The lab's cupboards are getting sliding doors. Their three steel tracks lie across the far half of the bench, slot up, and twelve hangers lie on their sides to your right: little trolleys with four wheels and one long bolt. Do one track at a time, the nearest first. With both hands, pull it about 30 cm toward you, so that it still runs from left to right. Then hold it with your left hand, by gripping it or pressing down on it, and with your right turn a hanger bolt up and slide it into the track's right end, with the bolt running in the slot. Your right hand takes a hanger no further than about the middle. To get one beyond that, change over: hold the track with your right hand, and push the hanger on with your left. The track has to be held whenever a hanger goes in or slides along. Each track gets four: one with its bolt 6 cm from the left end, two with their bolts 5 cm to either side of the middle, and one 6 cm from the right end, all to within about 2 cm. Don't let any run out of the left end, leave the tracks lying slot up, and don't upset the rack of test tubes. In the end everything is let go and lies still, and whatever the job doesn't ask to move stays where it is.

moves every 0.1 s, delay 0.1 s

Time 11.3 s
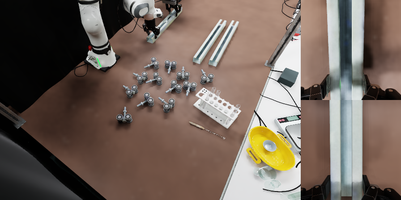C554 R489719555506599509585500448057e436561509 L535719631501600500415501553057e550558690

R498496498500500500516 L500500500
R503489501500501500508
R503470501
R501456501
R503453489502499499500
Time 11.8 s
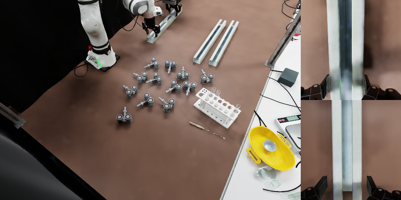C554 R489710555505600508585500447072e428558506 L535719631501600500415501553057e550558690

R504462477503498498500
R511482452506497497464
R514493438507495496464
R516499430508495496468
R517498433508495496478
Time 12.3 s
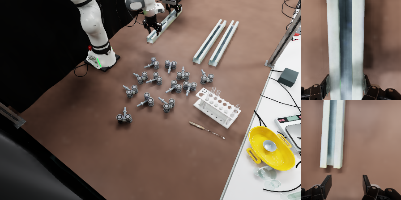C554 R494701529510598517588500453048e412554499 L535719631501600500415501553057e550558690

R517496436509495496488
R517497433510494496500
R518498433509494496500
R519498433509495496500
R519499433509495496500
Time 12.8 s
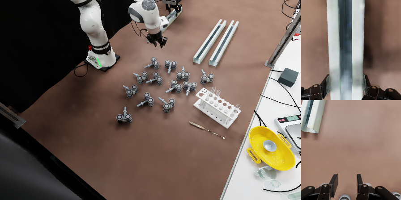C554 R502700494513594532593500462036e417555490 L535719631500600500415501552057e550558690

R519499433509494496500
R520505432509494497500
R521511434509494497500
R518516447508495498500
R515516460506497498500
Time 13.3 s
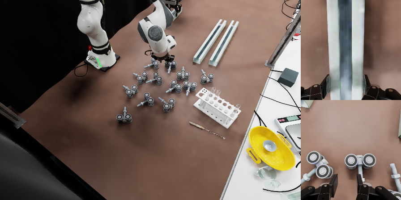C554 R510705460513587547596501472036e434560483 L535719631500600500415501552057e550558690

R510509484503499498500
R506503496
R503498503
R504497501
R503498500
